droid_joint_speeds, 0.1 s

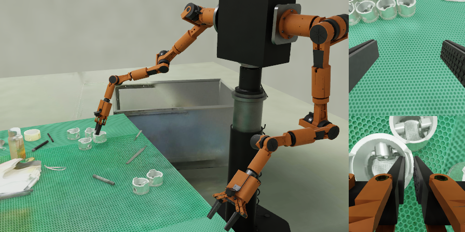R joints 113 -47 -73 -32 51 59 -56, 428 -769 82, 40 2 -92, 4 -100 0, 9. L joints -80 -88 105 -100 17 44 -21, 559 391 174, 75 0 -67, -1 -100 -1, 72. Torso joints 139. Base. Camera 1275 1102 913, -57 -75 -34, -80 61 0

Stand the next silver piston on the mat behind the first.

[-0.20, 0.04, -0.01, -0.75, -0.10, 0.38, 0.56, 1.00, 0.00, 0.00, 0.00, 0.00, 0.00, 0.00, 0.00, 0.01, 0.000, 0.000, 0.000, 0.00]
